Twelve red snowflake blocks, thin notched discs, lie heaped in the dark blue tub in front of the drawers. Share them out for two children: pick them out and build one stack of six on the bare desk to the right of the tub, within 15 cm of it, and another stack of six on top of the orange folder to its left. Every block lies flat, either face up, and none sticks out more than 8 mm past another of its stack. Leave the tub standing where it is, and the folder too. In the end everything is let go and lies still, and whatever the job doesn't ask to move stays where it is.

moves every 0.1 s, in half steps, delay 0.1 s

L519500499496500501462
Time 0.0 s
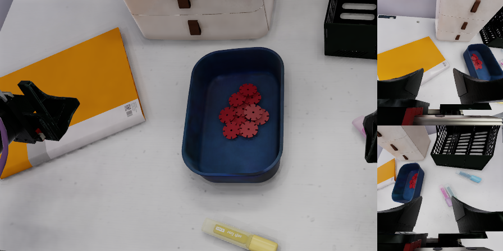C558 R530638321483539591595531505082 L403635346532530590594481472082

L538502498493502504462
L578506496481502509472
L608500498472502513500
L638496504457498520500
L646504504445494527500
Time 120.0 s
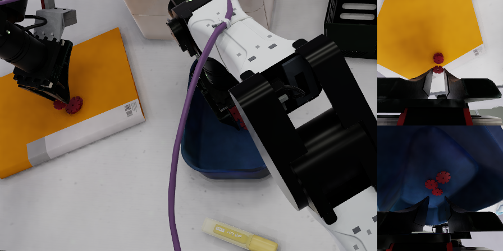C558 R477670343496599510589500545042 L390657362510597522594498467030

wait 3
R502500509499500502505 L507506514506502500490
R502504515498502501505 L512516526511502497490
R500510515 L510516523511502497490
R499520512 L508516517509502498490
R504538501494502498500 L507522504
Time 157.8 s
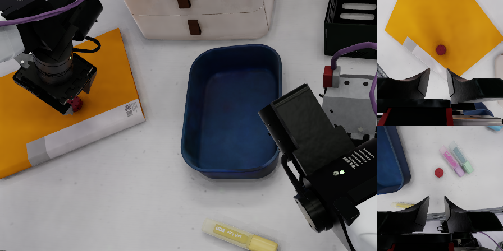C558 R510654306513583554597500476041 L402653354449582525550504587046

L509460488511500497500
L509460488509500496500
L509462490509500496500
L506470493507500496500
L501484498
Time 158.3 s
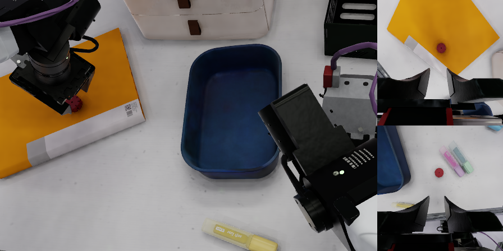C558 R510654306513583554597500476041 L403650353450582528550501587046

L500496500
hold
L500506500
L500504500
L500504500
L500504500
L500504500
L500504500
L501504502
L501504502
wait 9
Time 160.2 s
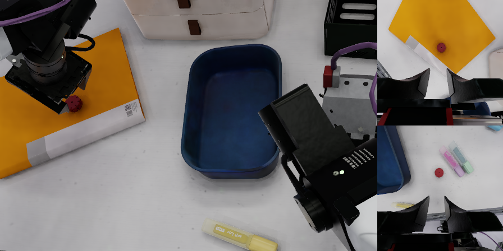C558 R510654306513583554597500476041 L403648353451582529550499587046

hold
hold
hold
hold
hold
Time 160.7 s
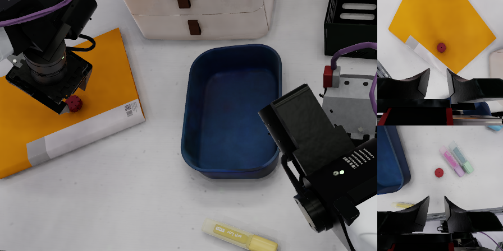C558 R510654306513583554597500476041 L403649352450582529550500587046

done
